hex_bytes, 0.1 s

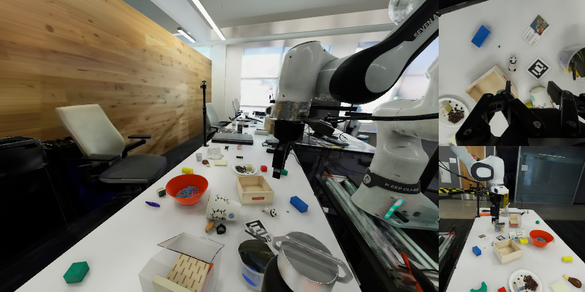R 196 229 405, -1 100 1, -54 0 -84, 67. Camera 428, 1 34 94, 100 -2 0

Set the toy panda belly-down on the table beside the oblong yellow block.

7F57D789F80080987953B
